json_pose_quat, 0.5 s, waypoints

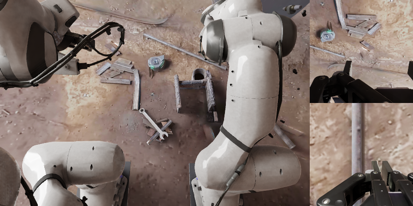R 687 -230 26, 19 36 -91, 88 -47 0, 13. L 343 269 443, 47 -1 -88, 3 100 0, 89. Camera -114 -2 969, 45 3 -89, 3 -100 -2
{"right": {"position": [0.687, -0.230, 0.026], "rotation": [0.106, -0.839, -0.504, -0.177], "gripper": 0.013}, "left": {"position": [0.343, 0.269, 0.443], "rotation": [0.242, 0.016, 0.970, -0.003], "gripper": 0.089}}

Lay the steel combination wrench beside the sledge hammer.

{"right": {"position": [0.684, -0.229, 0.084], "rotation": [0.103, -0.826, -0.527, -0.170], "gripper": 0.014}}
